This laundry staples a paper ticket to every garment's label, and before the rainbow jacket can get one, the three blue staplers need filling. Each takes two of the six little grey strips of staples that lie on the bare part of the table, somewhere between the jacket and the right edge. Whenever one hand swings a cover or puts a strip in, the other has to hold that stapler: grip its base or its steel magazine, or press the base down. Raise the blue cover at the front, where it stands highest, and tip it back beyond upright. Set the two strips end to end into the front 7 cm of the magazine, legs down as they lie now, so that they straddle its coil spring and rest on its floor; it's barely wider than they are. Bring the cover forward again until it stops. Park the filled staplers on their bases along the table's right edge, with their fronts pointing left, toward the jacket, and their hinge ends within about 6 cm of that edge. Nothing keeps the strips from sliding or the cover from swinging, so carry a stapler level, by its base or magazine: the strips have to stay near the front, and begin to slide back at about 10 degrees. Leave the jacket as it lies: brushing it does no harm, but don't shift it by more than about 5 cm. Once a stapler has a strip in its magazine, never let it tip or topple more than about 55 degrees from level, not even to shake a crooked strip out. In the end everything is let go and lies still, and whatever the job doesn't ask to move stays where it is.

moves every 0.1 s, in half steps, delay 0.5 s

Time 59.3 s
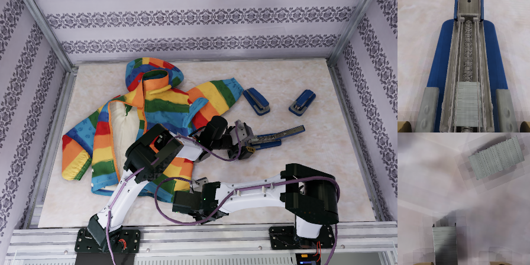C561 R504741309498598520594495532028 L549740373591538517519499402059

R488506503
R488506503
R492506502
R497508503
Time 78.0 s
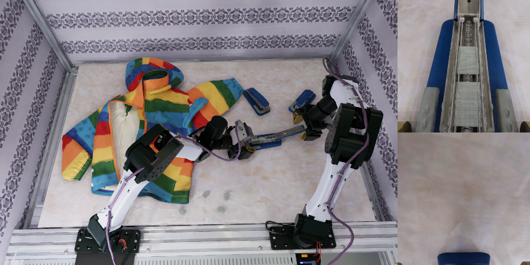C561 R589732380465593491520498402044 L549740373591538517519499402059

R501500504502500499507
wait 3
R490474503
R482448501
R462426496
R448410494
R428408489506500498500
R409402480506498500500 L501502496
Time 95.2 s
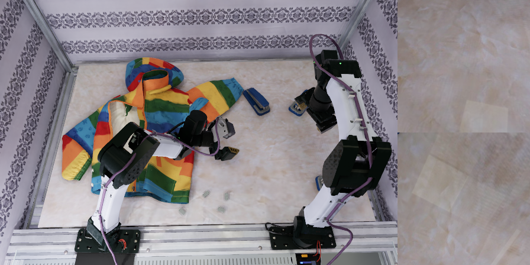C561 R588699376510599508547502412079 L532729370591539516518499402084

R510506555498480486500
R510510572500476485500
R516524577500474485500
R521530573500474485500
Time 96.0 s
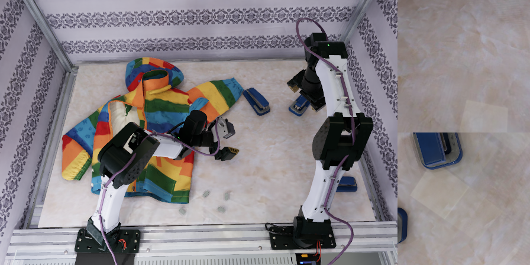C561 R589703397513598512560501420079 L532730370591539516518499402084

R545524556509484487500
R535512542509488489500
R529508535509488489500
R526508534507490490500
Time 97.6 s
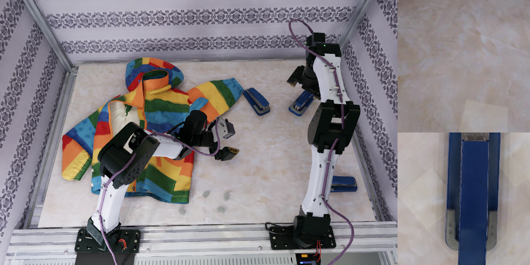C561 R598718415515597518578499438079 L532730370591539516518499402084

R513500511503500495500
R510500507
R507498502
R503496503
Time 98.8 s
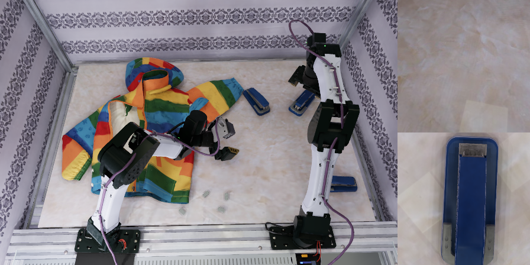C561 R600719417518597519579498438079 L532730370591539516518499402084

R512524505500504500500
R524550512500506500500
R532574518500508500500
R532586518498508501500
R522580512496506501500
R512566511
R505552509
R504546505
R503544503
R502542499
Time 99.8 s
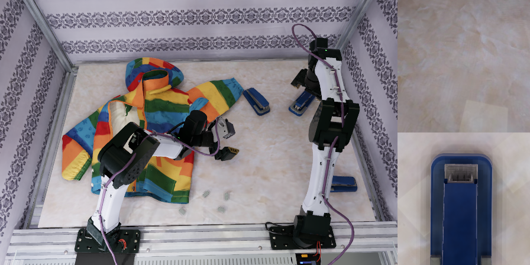C561 R605729420518597518576498435079 L532730370591539516518499402084

R501540498
R501538496
R501538496
R503538495
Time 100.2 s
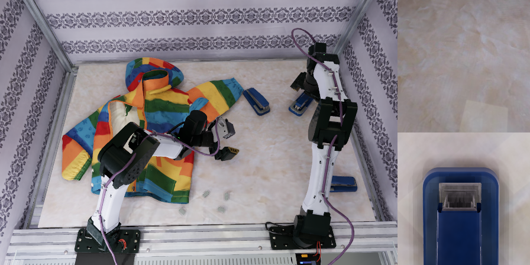C561 R606734422519596519576498435079 L532730370591539516518499402084

R500538494
R500532492
R497526490
R497522490
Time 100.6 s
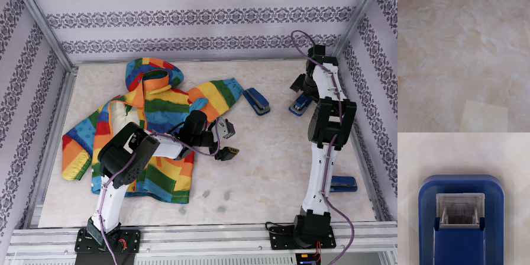C561 R607737423519596520576499435079 L532730370591539516518499402084

R497522488
R497522488
R497522488
R497514490
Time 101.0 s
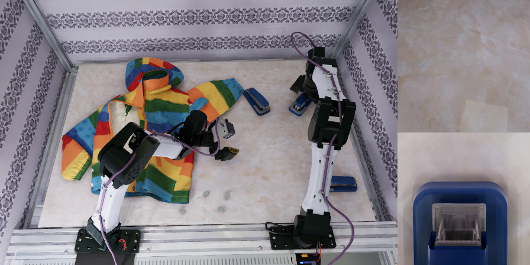C561 R607739424519596520576499435079 L532730370591539516518499402084

R499508496
R499506496
R499504496
R499502496
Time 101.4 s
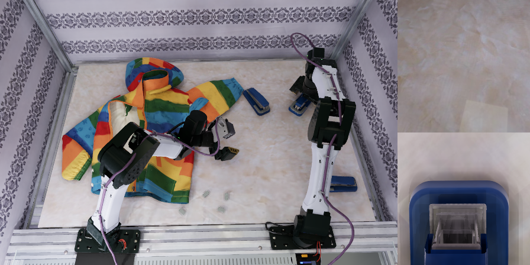C561 R607741423519596518576498435079 L532730370591539516518499402084

R499502496500500500461
R499502496500500500461
R498502494498500501478
R498502492498500499486
R498502492498500499486
R498502492498500499486
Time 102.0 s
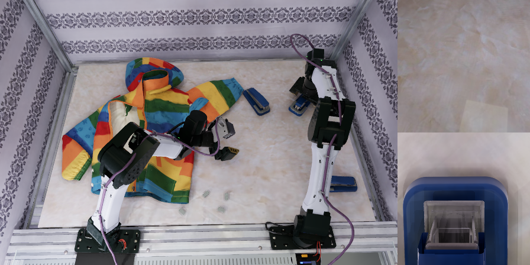C561 R607741423519596519576498435062 L532730370591539516518499402084

R498502492
R498502492
R498476492
R500450492
R488432480498506501490
R476414474500510500490
R457424458502520499490
R444424441506528498490
R427420433510530497490
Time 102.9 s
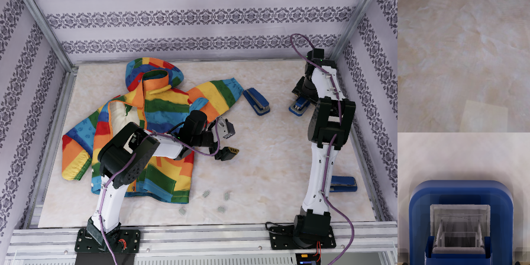C561 R607741423518596519576498435055 L532730370591539516518499402084

R440420463514524498490
R444422479520526496490
R448426477524532495490
R442430456519536495490
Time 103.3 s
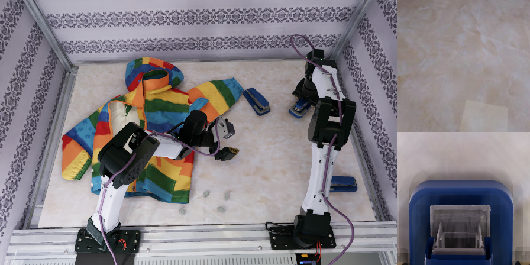C561 R605740416519598511571494430056 L532730370591539516518499402084

R450426471520528496490
R447426476522528498490
R447430467522532496490
R441434454520536496490
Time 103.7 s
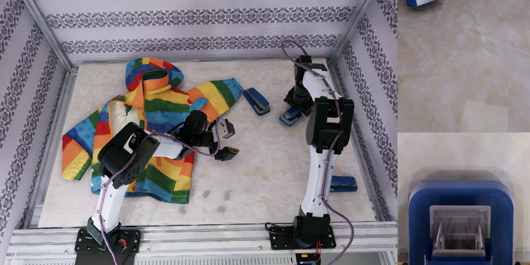C561 R596740406521598506564491423055 L532730370591539516518499402084

R449436469518528497490
R448438469518530497490
R449440460518532497490
R442444442516536498490
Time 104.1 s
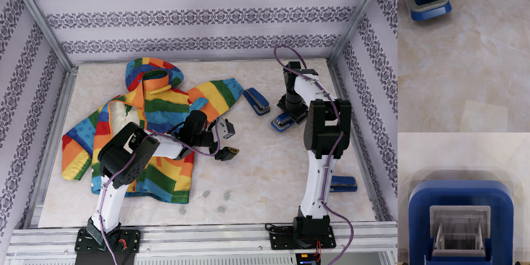C561 R588738398523597505554491416055 L532730370591539516518499402084

R451442458516528498490
R449442460516530498490
R451446452514534498490
R447450438510534497490
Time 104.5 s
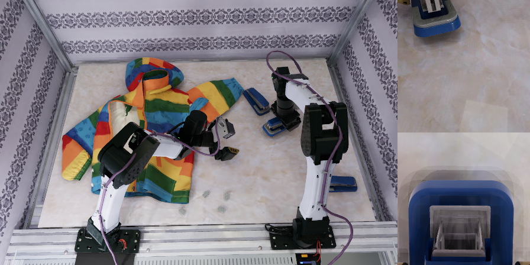C561 R579737391525597503544491410055 L532730370591539516518499402084

R455450444508530498490
R467462455508526498490
R480474460508522498490
R488478464506518498490
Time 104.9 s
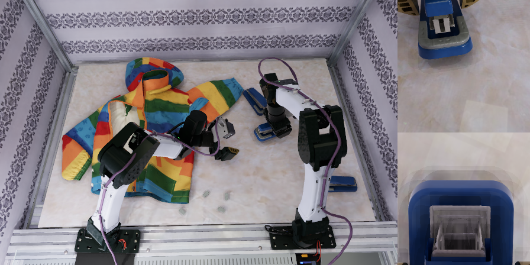C561 R571737385526597503533494406055 L532730370591539516518499402084

R488478479508512500490
R489476497513508501490
R490476503513506501490
R490478503513504501490
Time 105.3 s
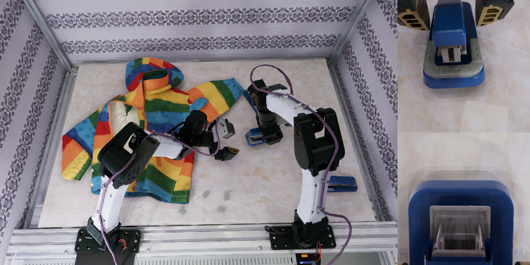C561 R564738378527596500522494403055 L532730370591539516518499402084

R490482503511504501490
R490486503511504501490
R490490503510504499490
R490492503510504499490
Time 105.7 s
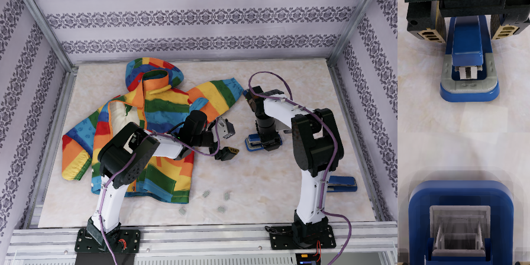C561 R564740375527596498519492402055 L532730370591539516518499402084

R490492503508504500490
R492492502508504500490
R492492502506504500490
R492492500506502500490
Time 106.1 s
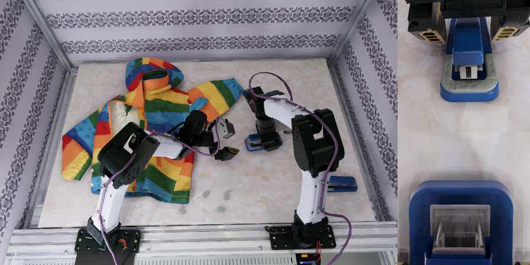C561 R564741375527596499519494402055 L532730370591539516518499402084

R492492500506502500490
R492492500506502500490
R492492500506502500490
R492492500506502500490
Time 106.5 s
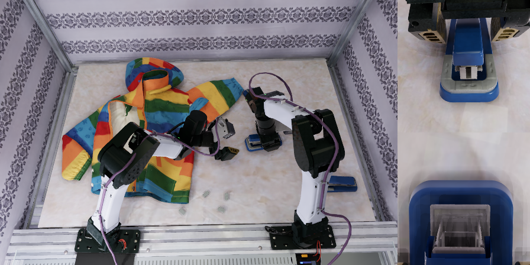C561 R564741375527596500518494402055 L532730370591539516518499402084

R492486500506502500490
R492480500
R492480500
R492482502506502500490
R490482503506502500490
R490482503506502500490
R490482503506502500522
R490482503506502500522
R492482502506502500516
R496482499
R500482500
R502484499
R496480495499500511500 L524516506
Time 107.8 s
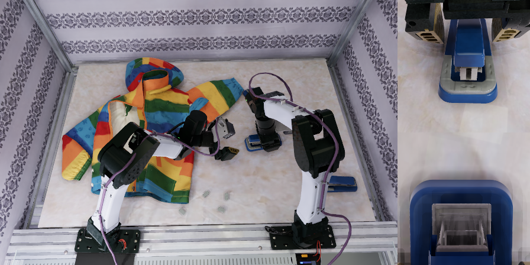C561 R563741375527596501518496402075 L532730370591539516518499402084

R488476489494500523500 L547534512500498500500
R486478487491500527500 L554538516
R479482483488498537490 L567540516
R479488483485496542490 L570528520503496497500
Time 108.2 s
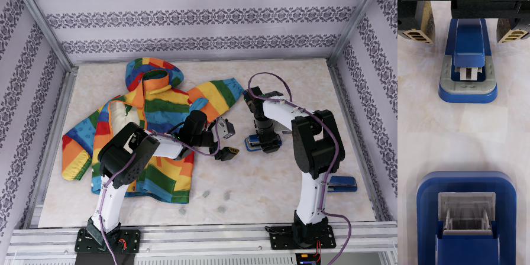C561 R563739376527596503517498402075 L532730370591539516518499402084

R482492487486496537494 L559510525505494495500
R477490486485494542500 L550510521505494495500
R471490485485492548500 L543514521505496495500
R467486487486492554500 L535510519505496495500
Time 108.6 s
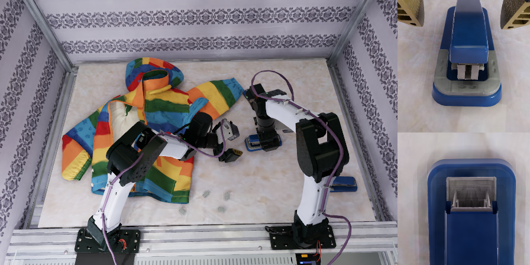C561 R561736376519598504516501401072 L537737370590542514517497402084

R463482488487492558500 L524508512
R459478489488492560500 L512508505
R457478487486492562500 L512508505
R457482487489492549500 L512508505
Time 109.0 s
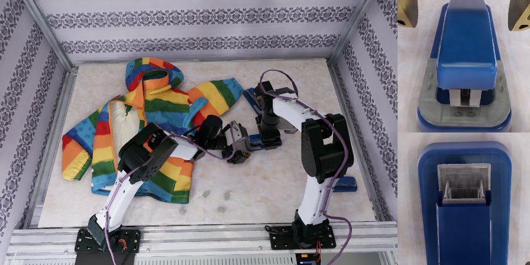C561 R559736375503600499516499401066 L545740372590541516518498402084

R459488489493492535500 L510508506
R460492491494492524500 L507508504
R466496491495494518500 L504508501
R464500491496496516500 L502508501
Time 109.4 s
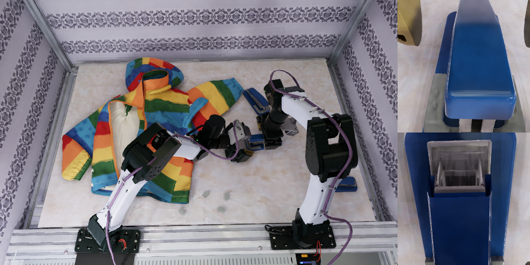C561 R556734374480598495517498401066 L547740373590540517518499402084

R462500490496496514500 L502506499
R469502492496496514474 L500508500498500501461
R476502494496498514474 L499506498498500501461
R482502497495500512486 L498508499499500502479
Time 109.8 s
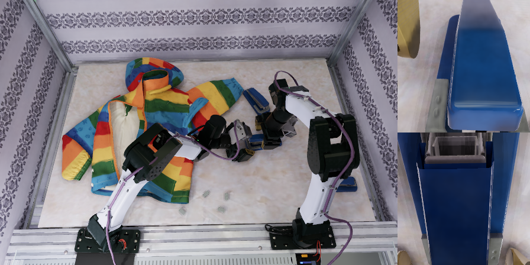C561 R553733373471596494517499402066 L548740373590539517519499402084

R484502496497500511500 L498508499499500502487
R484502496497500511500 L498508499499500502487
R484502496497500511500 L498506499499500502487
R487502498497500511500 L498506499
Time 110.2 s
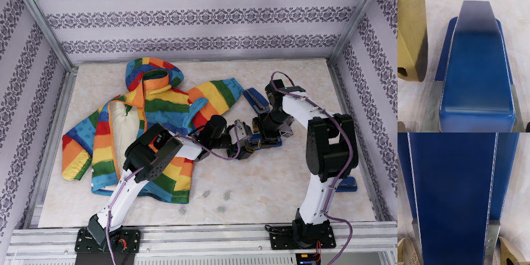C561 R551733373471595493520499402041 L548740374591538518519499402059

R489504499496500507500 L498506499
R493504498 L498506499
R498506499 L498506499
R500506500 L498506499
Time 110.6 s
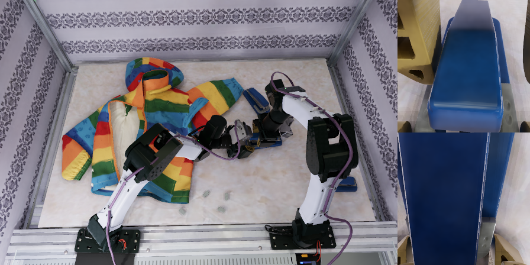C561 R550733372469595492520499402041 L548740374591538518519499402059

R502508499 L498506499
R502508499 L498506499
R502508499 L498506499
R502508499 L498506499
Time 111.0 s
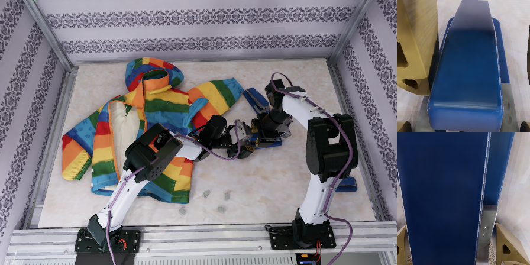C561 R549732372465593492520499402041 L548740374591538518519499402059

R502506499 L498506499
L498506499
L498506499
L498506499
L498506499
L498504499
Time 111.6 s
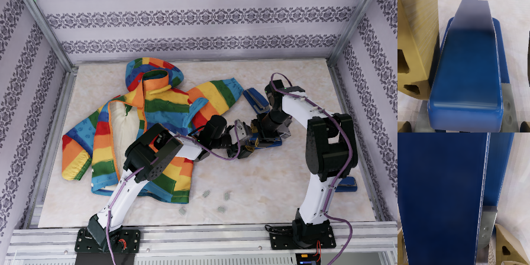C561 R548733372465593491520498402041 L548740374591538518519499402059

R502498508502506499500 L498506499
R499498513502510499500 L498506499
R499498513502510499500 L498506499
R501498510502508499500 L498504499
R501498510 L498506499
R500498508 L498504499
R500498508502502499480 L498506499
R500496508502502499480 L498506499
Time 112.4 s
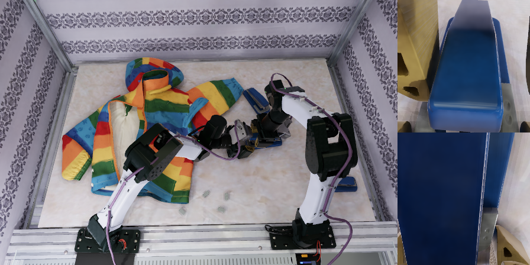C561 R548733372465593491517497402041 L548740374591538518519499402059

R502496506502502499489 L498506499
R501496498498502499495 L498504499
R502496499500500500495 L498504499
R502496499 L498504499
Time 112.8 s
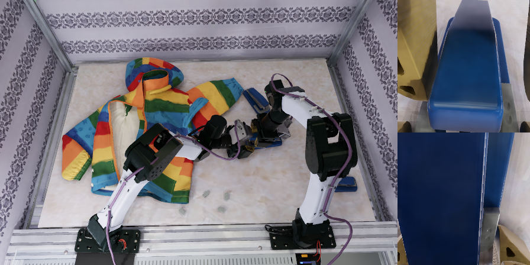C561 R548733373465593492516498401032 L548740374591538518519499402059

R501496498500500500506 L498504499
R501496498 L498504499
R515472500 L498506499
R528450502 L498504499
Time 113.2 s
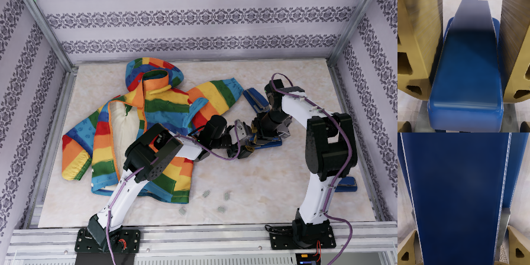C561 R548733374465593493515499401026 L548740374591538517519499402059

R543430504 L498504499
R561422503 L498506499
R578428505 L497506497
R592434509505498495500 L497506497
R606448514506498492500 L498504499
R615462515506500490500 L498504499
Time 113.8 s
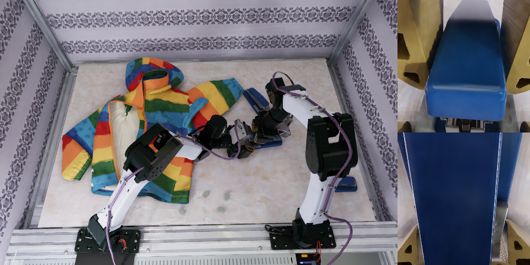C561 R549729374464593492514497401025 L548740374590539518520498402059

R617486517505500488500 L498504499
R618506518505500488500 L498504499
R614528520504500486500 L496506499
R614544520504500484500 L496506499
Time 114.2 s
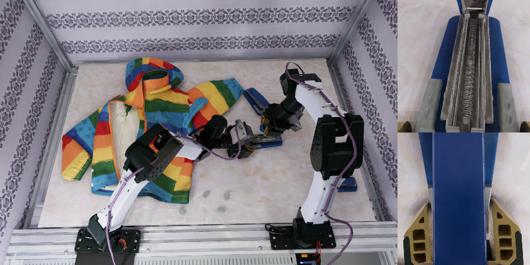C561 R558720375460591490516496401025 L549740374590539518519499402059

R592546517503498480500 L497506497
R584558516502498479500 L497506497
R569564516503496480500 L497506497
R560568514503494482500 L498504499
